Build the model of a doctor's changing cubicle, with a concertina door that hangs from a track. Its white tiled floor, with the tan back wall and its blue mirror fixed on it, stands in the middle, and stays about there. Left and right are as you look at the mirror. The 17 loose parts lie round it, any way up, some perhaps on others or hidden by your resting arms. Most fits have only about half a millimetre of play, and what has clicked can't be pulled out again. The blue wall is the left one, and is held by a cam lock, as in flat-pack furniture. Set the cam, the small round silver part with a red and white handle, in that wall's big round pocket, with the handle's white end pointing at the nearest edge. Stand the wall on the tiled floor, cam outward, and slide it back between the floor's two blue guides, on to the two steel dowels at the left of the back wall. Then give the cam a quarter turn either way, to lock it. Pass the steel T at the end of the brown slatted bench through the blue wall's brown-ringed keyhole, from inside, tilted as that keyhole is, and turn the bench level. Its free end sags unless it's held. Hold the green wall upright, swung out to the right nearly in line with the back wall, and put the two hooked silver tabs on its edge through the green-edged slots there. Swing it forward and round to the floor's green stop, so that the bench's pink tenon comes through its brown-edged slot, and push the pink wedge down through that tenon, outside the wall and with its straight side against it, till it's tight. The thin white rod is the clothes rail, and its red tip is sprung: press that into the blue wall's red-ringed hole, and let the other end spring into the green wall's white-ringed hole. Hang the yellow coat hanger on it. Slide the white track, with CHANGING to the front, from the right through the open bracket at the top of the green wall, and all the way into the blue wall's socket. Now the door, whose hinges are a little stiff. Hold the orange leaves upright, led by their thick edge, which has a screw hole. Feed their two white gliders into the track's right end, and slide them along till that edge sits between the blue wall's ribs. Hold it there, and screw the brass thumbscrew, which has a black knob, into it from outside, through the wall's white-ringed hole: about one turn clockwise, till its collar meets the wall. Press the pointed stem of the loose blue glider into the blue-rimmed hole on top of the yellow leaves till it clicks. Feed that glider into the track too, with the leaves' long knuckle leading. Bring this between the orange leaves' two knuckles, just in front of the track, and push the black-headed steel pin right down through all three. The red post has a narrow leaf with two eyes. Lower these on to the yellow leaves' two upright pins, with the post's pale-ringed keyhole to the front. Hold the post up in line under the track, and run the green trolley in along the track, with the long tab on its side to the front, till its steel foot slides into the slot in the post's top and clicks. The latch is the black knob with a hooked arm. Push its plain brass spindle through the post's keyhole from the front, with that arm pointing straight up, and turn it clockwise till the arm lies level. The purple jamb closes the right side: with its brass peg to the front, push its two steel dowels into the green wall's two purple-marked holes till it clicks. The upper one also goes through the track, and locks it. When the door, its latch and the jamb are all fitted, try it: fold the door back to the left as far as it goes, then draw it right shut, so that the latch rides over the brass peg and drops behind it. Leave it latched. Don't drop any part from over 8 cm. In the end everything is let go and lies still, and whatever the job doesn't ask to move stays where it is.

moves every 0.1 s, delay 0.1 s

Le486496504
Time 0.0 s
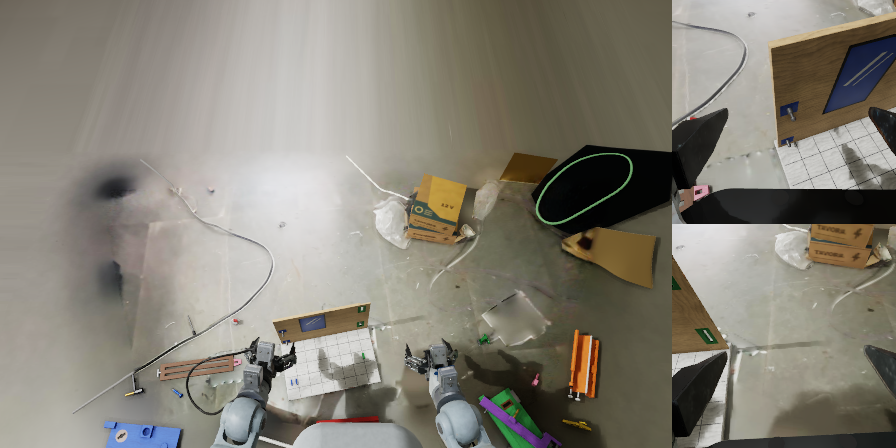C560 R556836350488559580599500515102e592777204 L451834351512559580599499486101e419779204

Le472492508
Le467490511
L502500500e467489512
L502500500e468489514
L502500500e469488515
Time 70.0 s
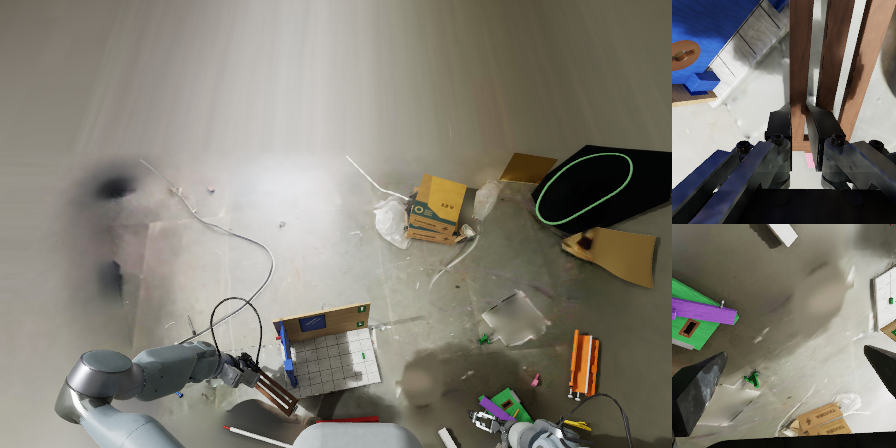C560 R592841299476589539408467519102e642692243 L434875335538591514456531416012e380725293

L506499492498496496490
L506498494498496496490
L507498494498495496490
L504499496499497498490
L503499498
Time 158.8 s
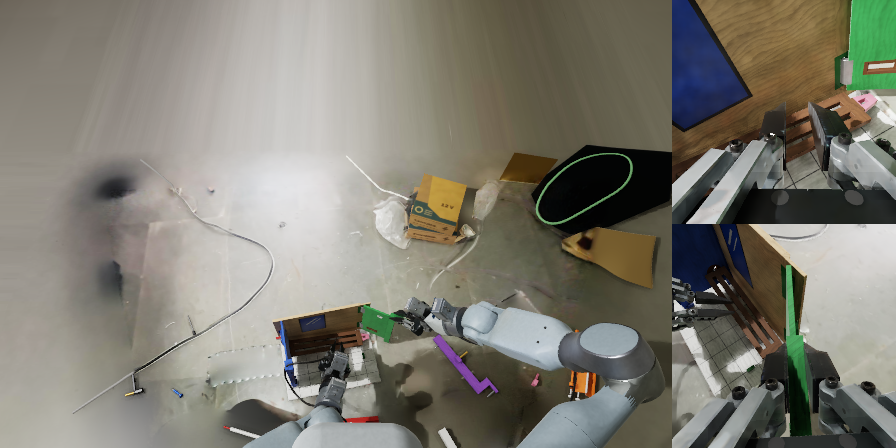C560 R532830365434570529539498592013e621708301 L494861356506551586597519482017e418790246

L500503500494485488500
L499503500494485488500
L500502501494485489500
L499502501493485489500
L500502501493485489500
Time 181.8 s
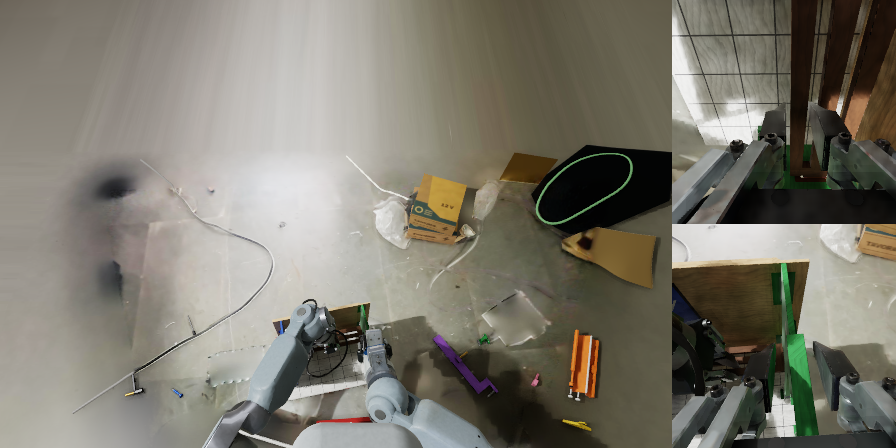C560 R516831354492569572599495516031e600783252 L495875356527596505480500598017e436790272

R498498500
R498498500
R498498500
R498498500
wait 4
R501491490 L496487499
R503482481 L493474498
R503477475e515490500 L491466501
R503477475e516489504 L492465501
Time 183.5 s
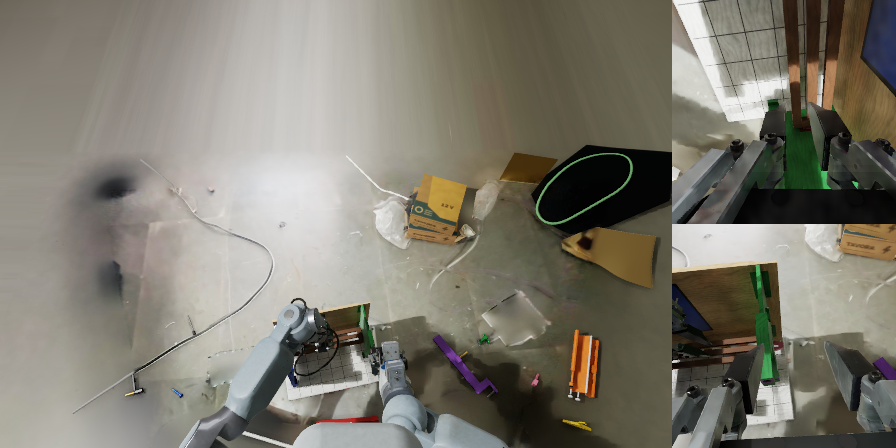C560 R527822344492568573599499511049e614773247 L491854353530595511491491599017e421787268

R523509497500503500500 L494477495506506500500
R523511497500504500500 L496481494504504499500
R528515497500505501500 L492480493504505499500e478491495
R533519496500505499500 L489478493504505500500e474488496
R533519496501506499500 L488476492504505500500
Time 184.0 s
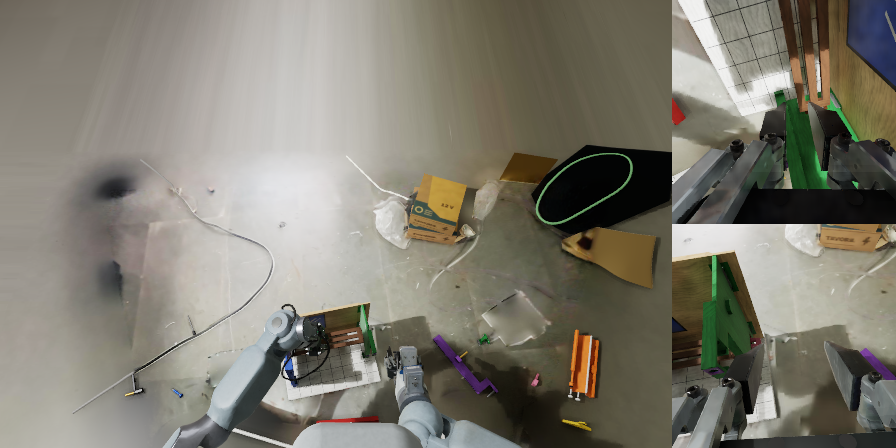C560 R540828342497567574600500504049e621766243 L486844349531594516501483599017e411784264

R534520495501506499500 L488473490504505500500
R536522494500506499500 L484473490505505500500
R524515497500504499500 L491482493503503499500
R524514497500504499500 L488482491503503500540e475484495
R529516496501505499500 L484478487503504500540e468477493
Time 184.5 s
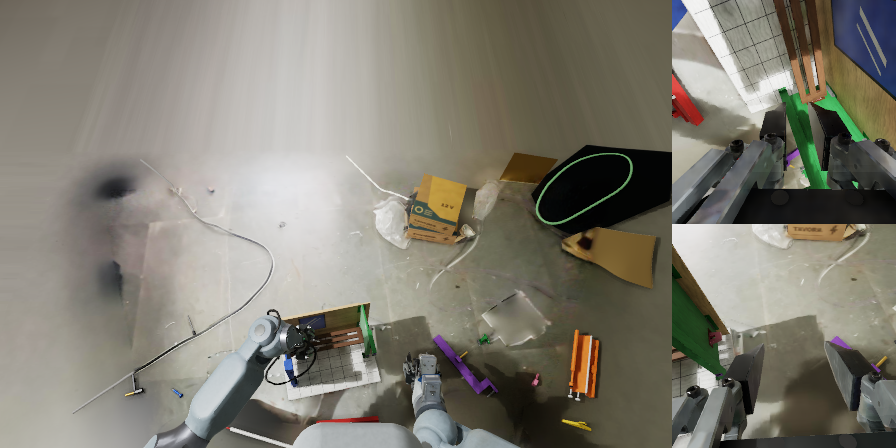C560 R552835340503566575600501496049e626760239 L480833344534592518508478597027e400778260

R537521494501506498500 L478473488505505501540
R524515496501504499500 L488482493504503500540
R524514496501504499500 L488487493503503500540
R530516496501505499500 L485487490503504501530
R538520494501506498500 L479484491504504502515e477478487
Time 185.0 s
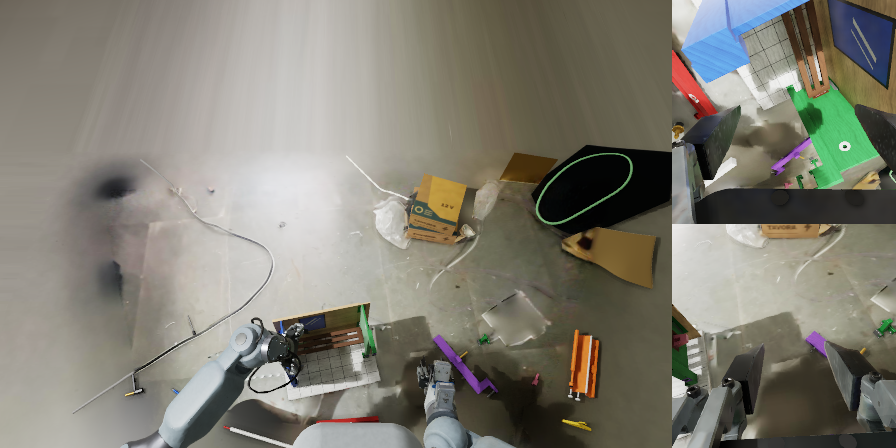C560 R566843338510564576599500488049e628757236 L471824339533592521514473595095e389770255

R525513496501504499500 L488489495502503501505e484484493
R525513495500504499500 L486493496502503502500
R530515496501505499500 L484494493503504502500
R538519494501506498500 L479493493503504502500
R525514495501504499500 L487495495502503501500
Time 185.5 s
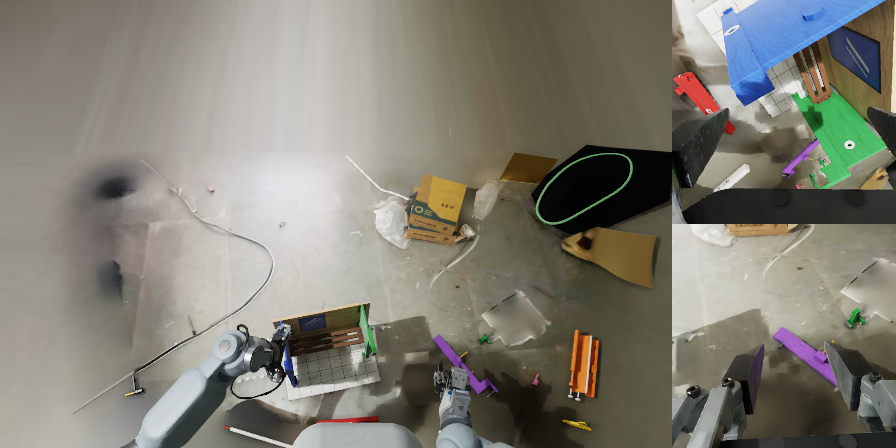C560 R580850336517562577598499479049e630754234 L463820335532592522522470593100e381761250

R525513495501504499500 L483498496502503503500
R530515494502505499500 L477500493502505504500
R538519492501506498500 L472500493503506505500
R527514494500504499500 L482500495502503503500
R526512496501504499500 L480503494501504503500e495491485
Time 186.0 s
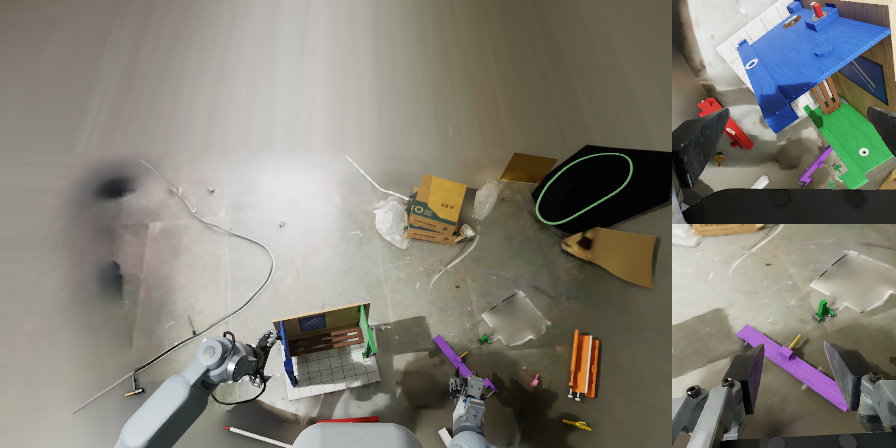C560 R592856333523560577596498472049e630753232 L453820333528593524530468590100e375752244

R530514495502505499500 L472506492502506505500e493486482
R537519492501505498500 L463508491502506507500
R525514494500504499500 L475506494501504504500
R526513495501504499500 L476507493501504504500
R529514495502505500500 L470509491501506505500e496485484
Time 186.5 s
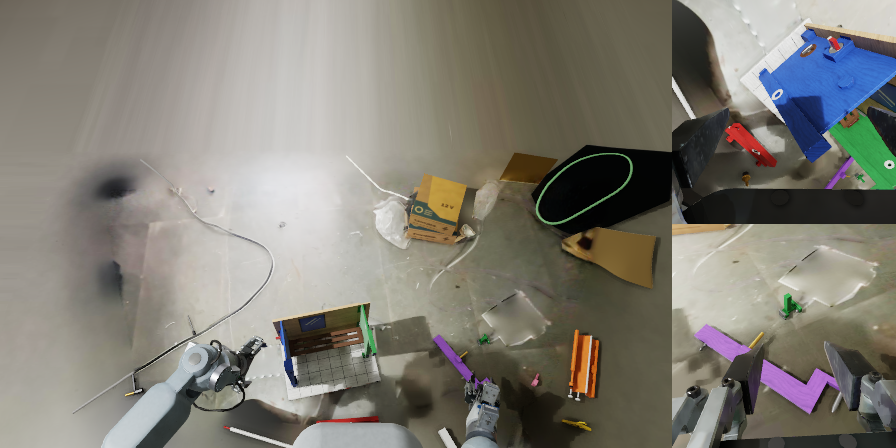C560 R604862331528557577594499466049e629754231 L441823329524594524541468585100e370744237

R537519492502506498500 L464511489501506507500e496485482
R526512495501504499500 L475508493500503504500
R526513494501504499500 L476506492500504504500
R531513494502505499500e492509487 L469506491502506505500
R538518491502506498500e489511484 L463508488502506507500e499484478
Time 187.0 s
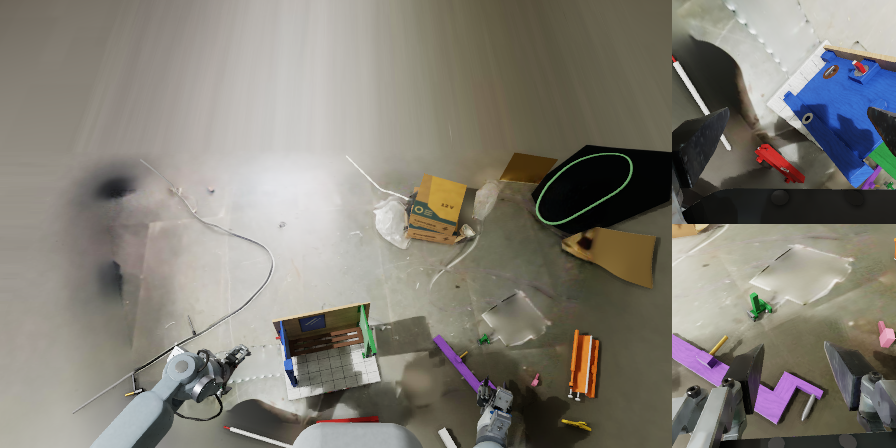C560 R617869329534554577591500459049e627756229 L426827325517595525553470579100e368736230

R528512492501504499500 L475506491501504505500e503497482
R528511493501504499500 L476505491501503504500
R531512494502505499500 L469505491501505505500
R536515492502506498500e487513487 L466506489501505505500
R527510495502505499500e487512486 L475504493501504504500
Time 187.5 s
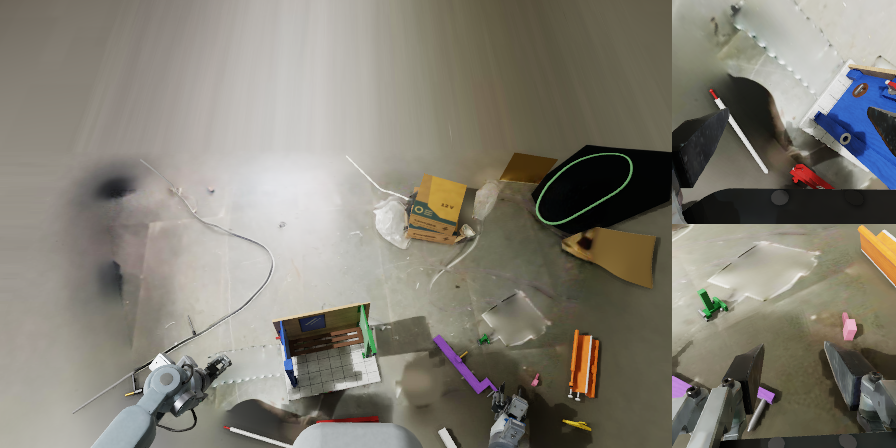C560 R630875325540551576588500453049e624760225 L411830320510596526563474573100e369732222

R525509493501505499500 L488502496
R523508494501503499500 L496500500
R520507495501503499500
R517505497501503499500e489508490
R513504498e488509488
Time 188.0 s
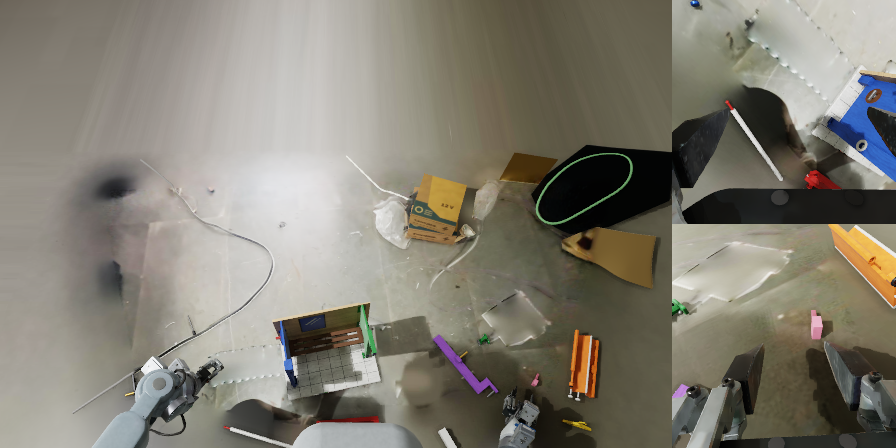C560 R639879324544549575586501449049e619764221 L408830319509596526564475572100e369732219

R514504495
R513503495500502499500
R511503497
R509504497500502500500e490507492
R510502498e489508491
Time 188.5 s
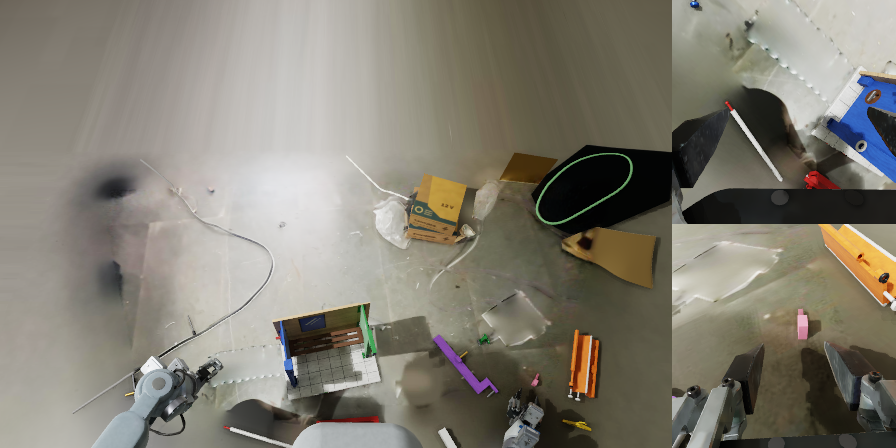C560 R643881322546549574585501447049e616767219 L408830319509596526564475572100e370732219

R509501497
R507501497
R503500499
R502500499
R502500499
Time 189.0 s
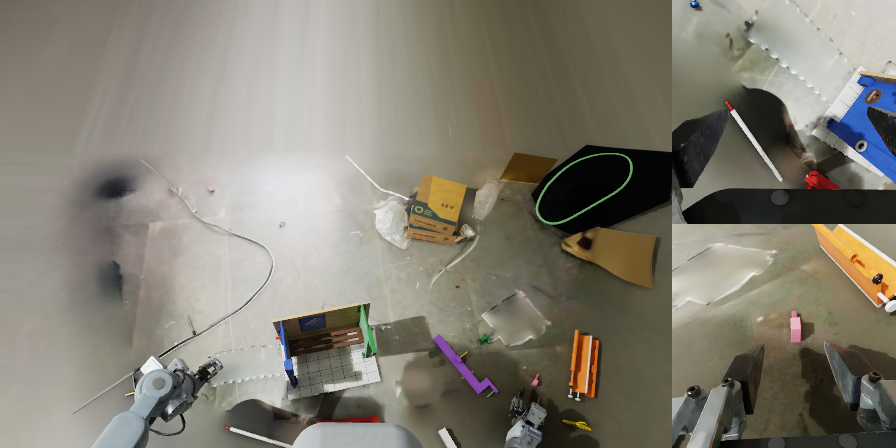C560 R645881321547549574584501446049e613769217 L408830319509596526564475572100e370732219

R502500499
R502500499
R502500499
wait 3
R506506507500502500481
R512512514500502500481
R509508513501501500486
R509507511e489512506
R508509511500501500500e487513506
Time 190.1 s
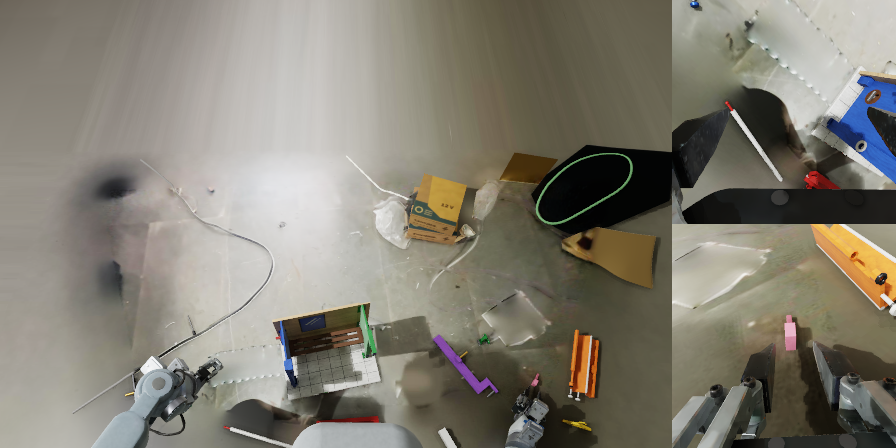C560 R648885325547549573584500445031e611772221 L408830319509596526564475572100e370732219

R510507512
R509504511
R506504509
R503504508
R503504508
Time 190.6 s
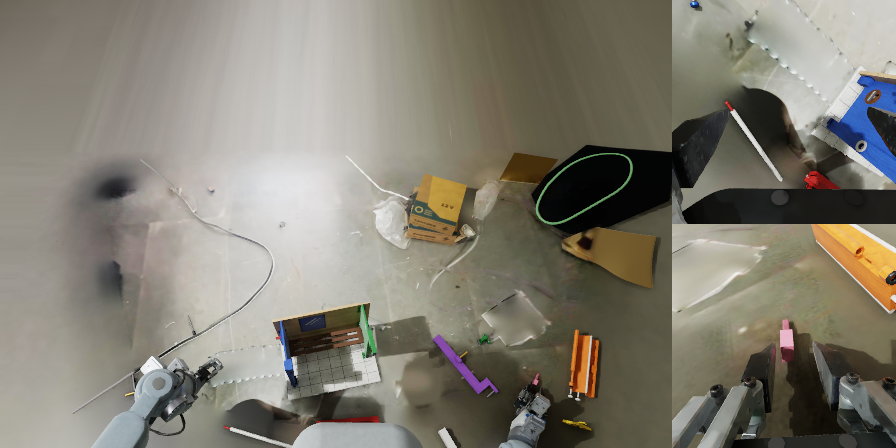C560 R652888329549549572583500444031e607776224 L408830319509596526564475572100e370732219

R502503506
R501502504e493505501
R500503504e492506500
R502502504
R503502504
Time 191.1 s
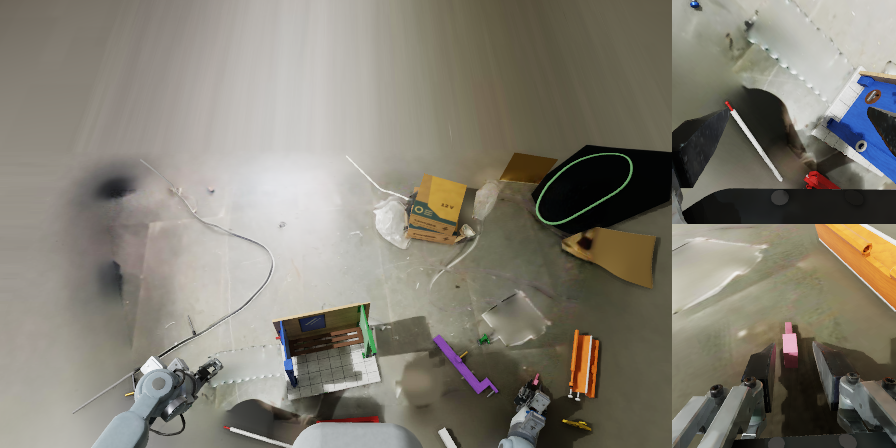C560 R653890331549549572583500444031e605778225 L408830319509596526564475572100e370732219

R501500505501500500469
R499500503500500500469
R499499502500500500480
R499499502500500500491
R499499502501500500491
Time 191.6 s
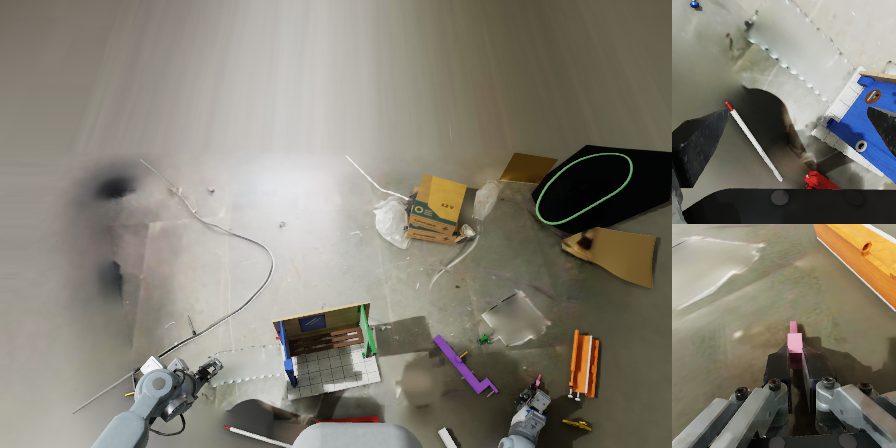C560 R654890332549549572583500444010e605779226 L408830319509596526564475572100e370732219

R499499502501500500491
R499499502
R499499503
R499499503
R500499502
hold
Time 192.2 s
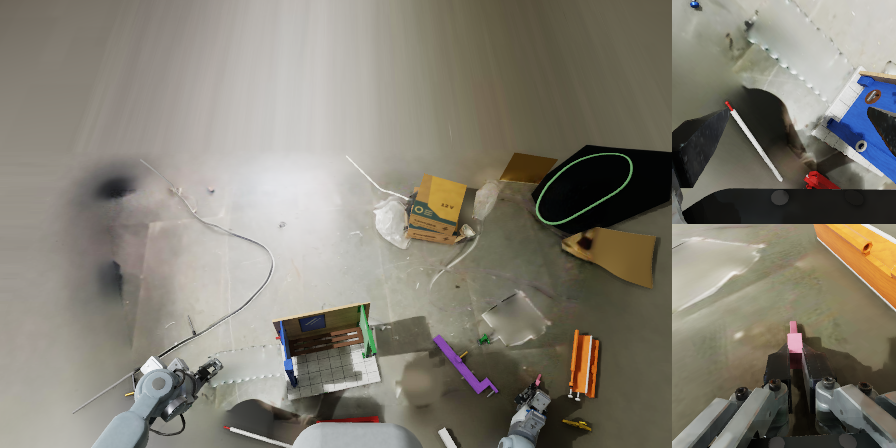C560 R654890332549549572583501444010e606778225 L408830319509596526564475572100e370732219

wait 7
R500486500
R500472500
R485475504498502504491
R468486508495503509491
R466491510497502509491
R470492510497503508491
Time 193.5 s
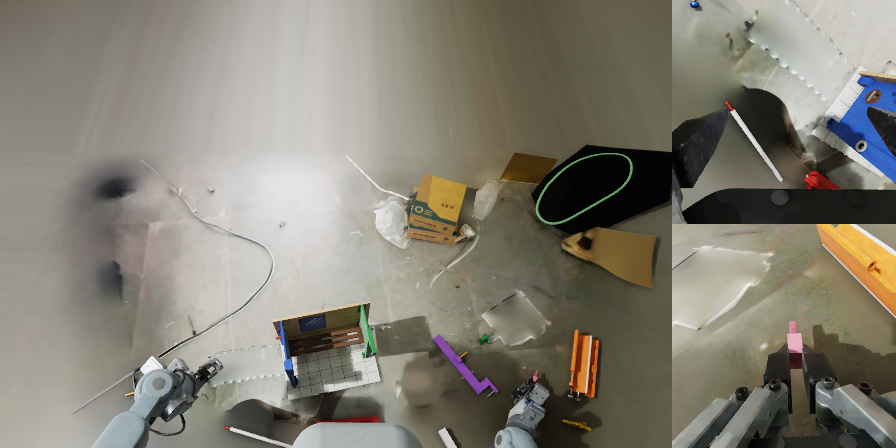C560 R646881335547555569580505441010e610773221 L408830319509596526564475572100e370732219

R467497508495504509491
R460495512495504510491
R473495510497502507491
R472495511497502507491
R469497508494504509491
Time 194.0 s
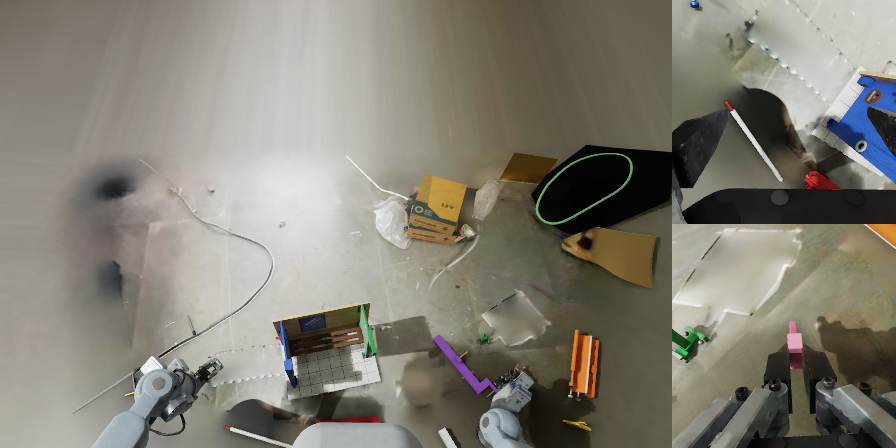C560 R633881337543567560575510434010e609774221 L408830319509596526564475572100e370732219

R460493513495504511491
R474493511498502507491
R474495509497503507491
R469497507494504509491
R460492513495504510491
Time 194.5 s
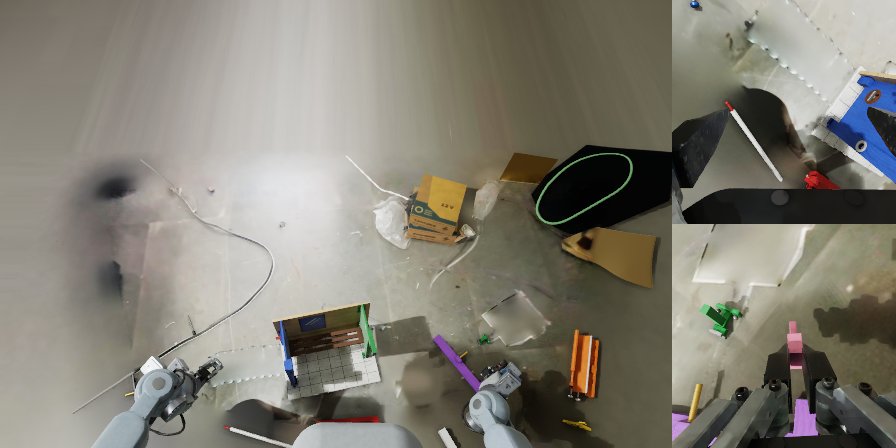C560 R617880341535579550568515428010e607777225 L408830319509596526564475572100e370732219

R475493510497502506491
R474494509497502507491
R470496507494504509491
R462493512494504510491
R476493511498502506491
